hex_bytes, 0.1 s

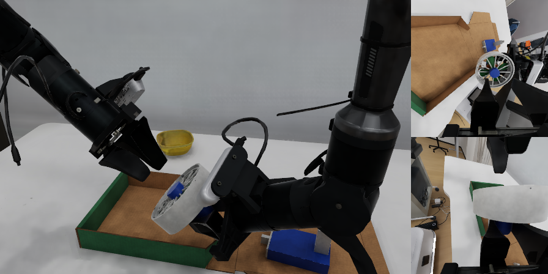R -2 333 400, -69 52 50, 43 -26 86, 34. L -82 256 418, 71 68 -15, 55 -68 -48, 51. Camera 435, 0 45 89, 100 0 0

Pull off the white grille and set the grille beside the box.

800800800800800800FFF7F97FF81D8008008007F0
